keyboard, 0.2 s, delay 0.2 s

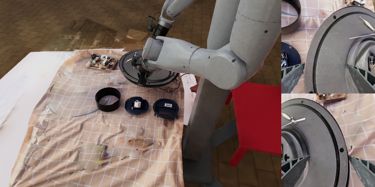R 62 657 995, -41 86 -29, 15 38 91, 76. L 10 648 756, -22 88 42, 26 -36 89, 77. Camera 752, 0 71 71, 100 0 0

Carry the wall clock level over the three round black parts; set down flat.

R> a12 r4 s46 q1 x1 L> a8 r1 s46 q1 x2
